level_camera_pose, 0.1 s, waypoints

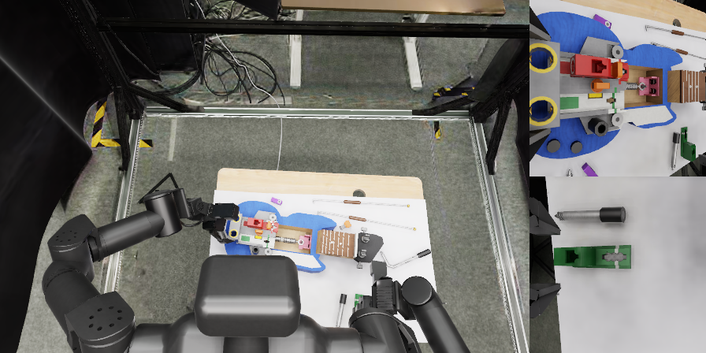R 347 1284 9, -3 97 -26, 99 -1 -15, 54. L -78 1241 293, 60 79 -9, -14 0 -99, 88. Camera 1364, 2 93 36, 100 -2 0
R587821252497597474599499485054 L480810323560579491486500401088

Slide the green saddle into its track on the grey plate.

R586825252496597474599500484042 L481810323560579491485500401047
